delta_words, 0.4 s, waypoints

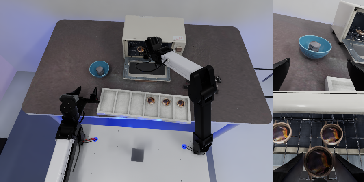R 113 743 673, 3 70 71, 100 1 -5, 45. L -240 738 426, 20 17 96, 96 -21 -16, 88. Camera 857, 1 87 49, 100 -2 0

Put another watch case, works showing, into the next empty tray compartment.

R left 1 up 22 near 9 tipaway 0 close 13 L right 0 open 1
